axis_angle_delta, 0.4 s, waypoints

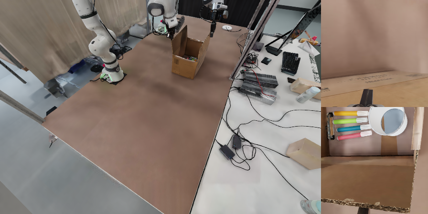R 395 -152 299, 1 32 -95, 0 -95 -32, 0. L 669 71 295, 19 -51 -84, -5 -86 51, 0. Camera 846 -1152 849, -29 50 -82, 87 49 -1

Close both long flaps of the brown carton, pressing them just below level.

right position: 2.3 0.1 -0.1; rotation: -0.79 0.50 0.36 0.9; gripper: 0.0
left position: -2.5 0.4 0.0; rotation: 0.40 0.92 0.00 2.1
